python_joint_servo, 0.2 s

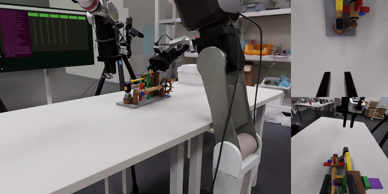R joints -31 -35 32 -78 70 -61 -16, 280 -25 169, -8 92 -39, 99 12 8, 24. L joints -50 70 -56 -114 -115 -66 -62, 292 227 183, 2 -13 -99, -99 -12 0, 22. Camera -592 821 316, 72 -66 -24, -68 -74 0
right.servo_j([-0.536, -0.617, 0.552, -1.370, 1.230, -1.056, -0.281])
right.gripper.move(0.024)
left.servo_j([-0.868, 1.219, -0.973, -1.987, -2.001, -1.152, -1.084])
left.gripper.move(0.022)

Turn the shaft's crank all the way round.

right.gripper.move(0.029)
